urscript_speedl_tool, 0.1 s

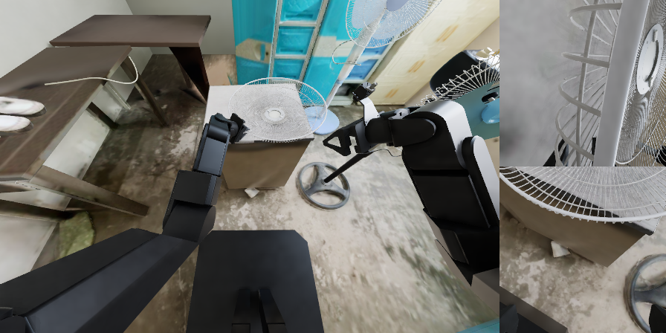R 251 304 272, -31 79 52, 86 1 50, 80. L -14 454 444, 59 62 52, 45 -79 42, 14. Base. Camera 486, 0 87 50, 100 0 0

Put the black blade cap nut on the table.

speedl(in_tool([0.000, 0.000, 0.000, 0.00, 0.00, 0.00]), a=5) # right
rq_move(53) # right
speedl(in_tool([0.000, 0.014, -0.014, 0.00, 0.00, 0.00]), a=5) # left
rq_move(255) # left
set_base([0.000, 0.000, 0.00])
